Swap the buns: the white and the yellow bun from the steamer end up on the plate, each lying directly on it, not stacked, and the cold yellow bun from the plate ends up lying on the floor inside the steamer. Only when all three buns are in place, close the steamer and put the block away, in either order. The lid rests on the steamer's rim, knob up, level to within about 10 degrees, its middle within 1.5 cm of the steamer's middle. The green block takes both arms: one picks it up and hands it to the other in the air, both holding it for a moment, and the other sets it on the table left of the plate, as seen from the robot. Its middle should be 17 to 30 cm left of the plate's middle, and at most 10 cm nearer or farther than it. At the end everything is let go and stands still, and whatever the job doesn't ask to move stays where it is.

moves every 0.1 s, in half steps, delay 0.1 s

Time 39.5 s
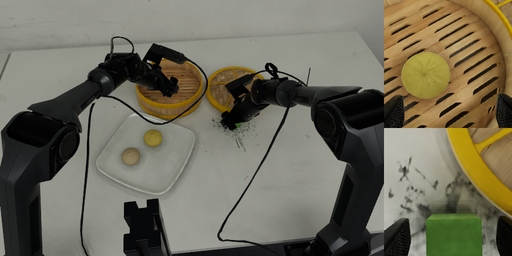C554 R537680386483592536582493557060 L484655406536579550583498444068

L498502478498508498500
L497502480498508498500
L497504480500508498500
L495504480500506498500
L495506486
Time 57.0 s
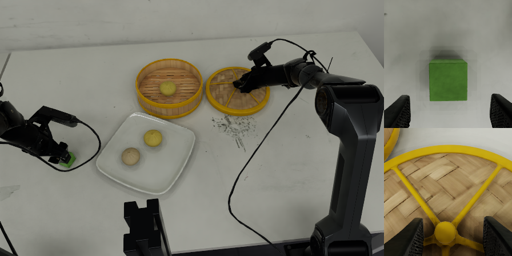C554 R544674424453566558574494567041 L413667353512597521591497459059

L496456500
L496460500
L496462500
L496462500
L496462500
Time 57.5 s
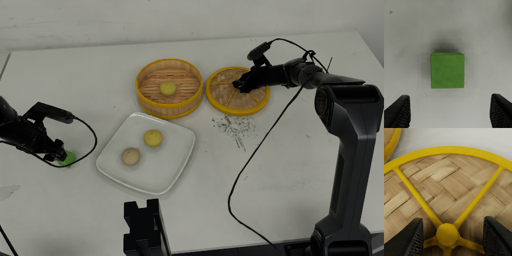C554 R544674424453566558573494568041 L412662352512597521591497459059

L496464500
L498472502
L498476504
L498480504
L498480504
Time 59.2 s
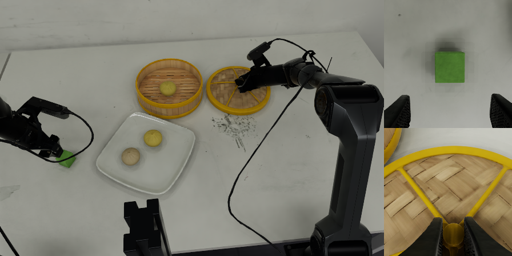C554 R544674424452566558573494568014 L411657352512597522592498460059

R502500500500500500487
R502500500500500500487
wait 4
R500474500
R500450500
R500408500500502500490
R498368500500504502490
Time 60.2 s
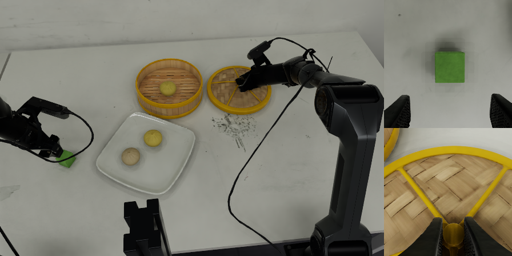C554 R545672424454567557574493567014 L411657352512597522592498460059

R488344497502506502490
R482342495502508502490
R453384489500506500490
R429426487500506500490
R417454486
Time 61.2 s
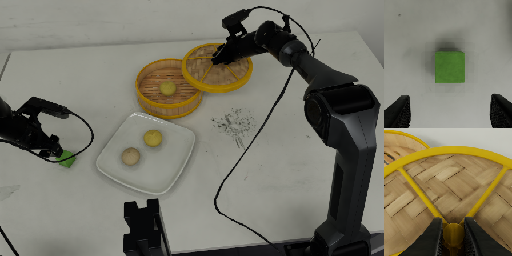C554 R522646422457569559578495563014 L411657352512597522592498460059

R436496503506508500490
R425496505506510500490
R442492504506506500490
R442492504506506502490
R433492505506506502490
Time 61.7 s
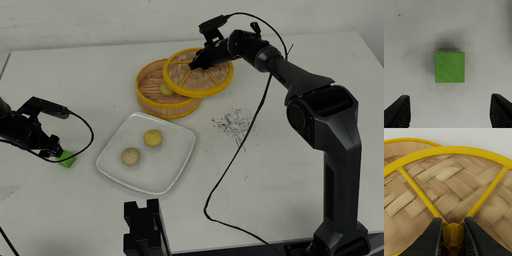C554 R509650421460570559579495561014 L411657352512597522592498460059

R431492507508510503490
R442488504508506501490
R448488504508506503490
R455484507508506503490
R461484507508506503490
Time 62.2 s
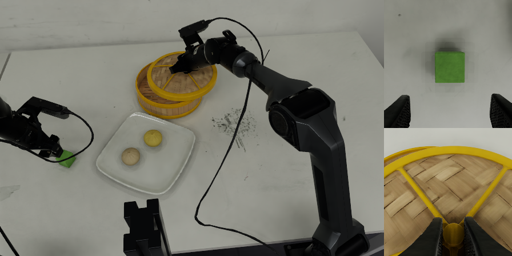C554 R497652420462570561581494558014 L411657352512597522592498460059

R466484506506504502490
R470484504506502502490
R476482502
R480484503
R482484501
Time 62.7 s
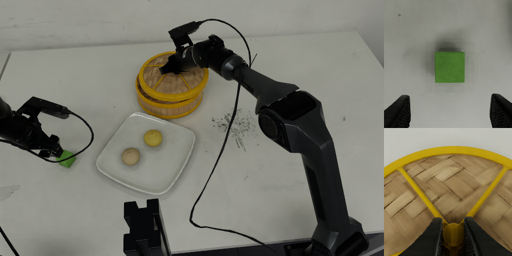C554 R490653421463569562582494556014 L411657352512597522592498460059

R482484501504504500490
R482484501
R488482501
R494482502
R498482504
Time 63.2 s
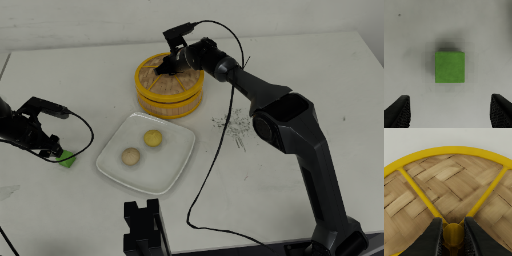C554 R487654420464569563583494555014 L411657352512597522592498460059

R500480504
R500480504
R500484502
R498486502
R498488500
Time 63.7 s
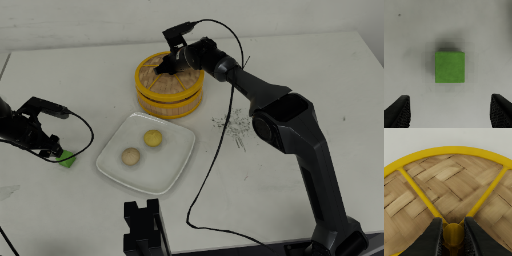C554 R487653421465569563583493555014 L411657352512597522592498460059

R498488500
R500492500
R500492500
R500494500
hold
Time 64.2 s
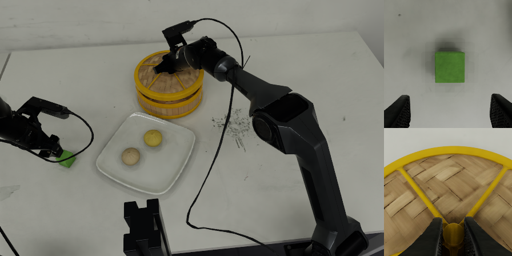C554 R487652421464568564583492555014 L411657352512597522592498460059

hold
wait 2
R500510504502500502490
R498518506
R498524506504500504490
R500524506
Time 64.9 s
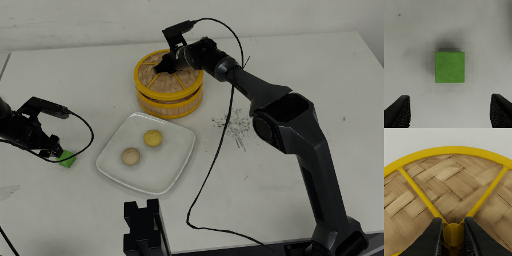C554 R487652421464567565583492555014 L411657352512597522592498460059

R500526504
R502524502
R502528502
R504534502
R504530502
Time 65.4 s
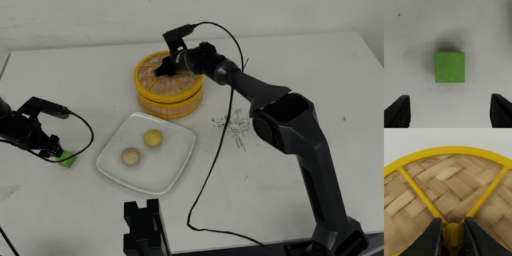C554 R486655422463565566583493555014 L411657352512597522592498460059

R504526502
R502522502
R502520502
R502520502
R502518502
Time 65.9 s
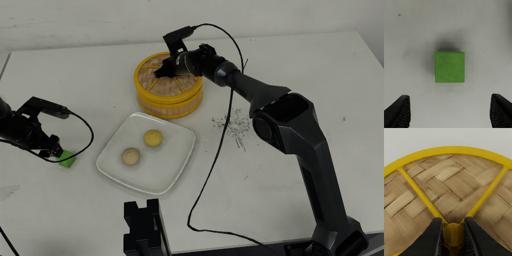C554 R486656422463565566584493555014 L411657352512597522592498460059

R502514500
R502510500
R502510500
R502508500
R502508500
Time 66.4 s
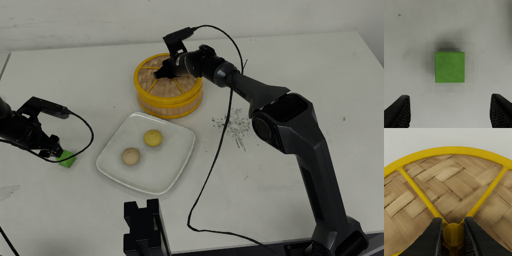C554 R486657422462565566584493555014 L411657352512597522592498460059

R502508500
R502508500
R502506500
R502506498
R502506498
R502506498
R502504498
R500504498
R500504498
R500504498
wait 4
R500502498498500500539
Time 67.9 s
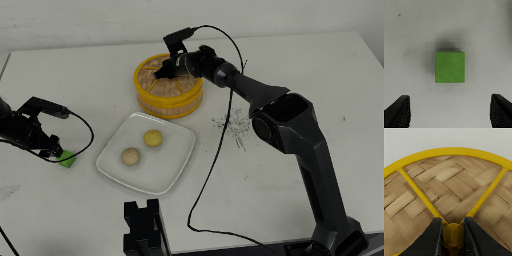C554 R486657422462565566584493555014 L411657352512597522592498460059

R500502498498500500539
R500500500498500500529
R500492500500500500509
R500490502
R500490502
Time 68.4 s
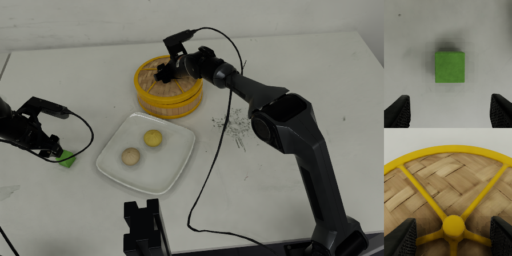C554 R486659421463566565583493555051 L411657352512597522592498460059

R500490502
R507472492
R513452481
R531434452
R547422429
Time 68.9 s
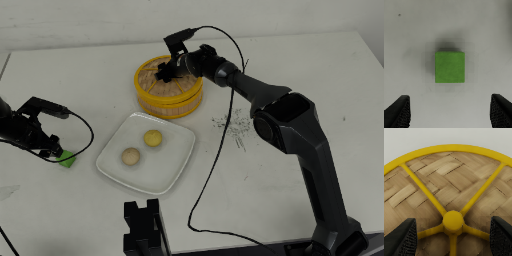C554 R488656419463567564583493555051 L411657352512597522592498460059

R545436433
R532452450506500504500
R520468465506500504500
R514478473
R512478479
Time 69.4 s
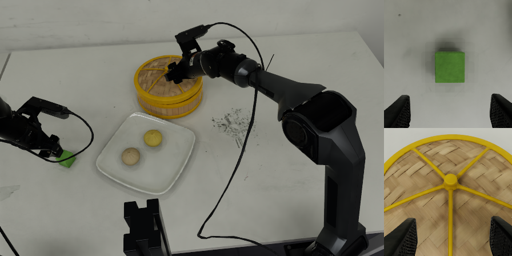C554 R496647408464568564583493555051 L411657352512597522592498460059

R507478484506500502500
R505478486506500504500
R505480486504500504500
R507480486
R505480488
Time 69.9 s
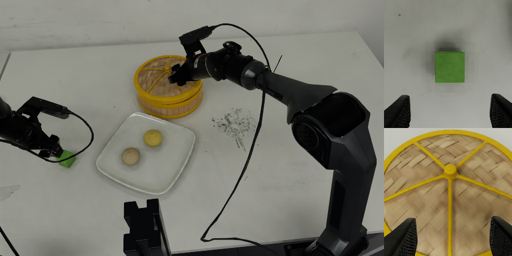C554 R498645404463568564583493555051 L411657352512597522592498460059

R503484492
R498486496
R498488498
R498488498
R498488498
R498488498
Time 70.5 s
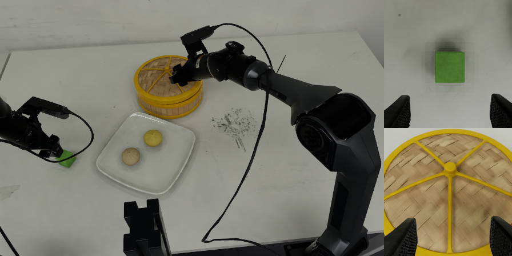C554 R499644403463567564583493555051 L411657352512597522592498460059

R496490500
R498494500
hold
hold
hold
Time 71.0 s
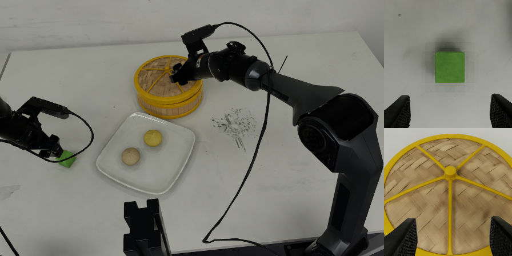C554 R499643403463566565583493555051 L411657352512597522592498460059

hold
hold
hold
hold
hold
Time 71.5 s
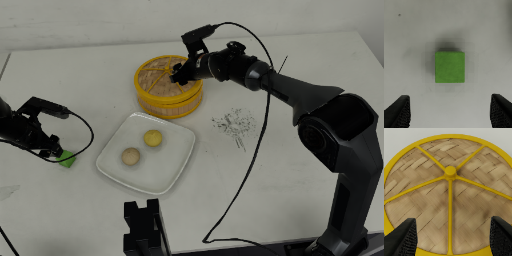C554 R499643403463566565583493555051 L411657352512597522592498460059

hold
hold
hold
hold
hold
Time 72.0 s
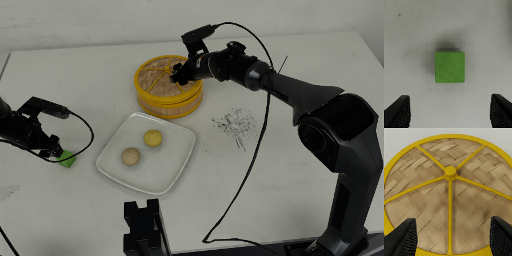C554 R499643403463566565583493555051 L411657352512597522592498460059

hold
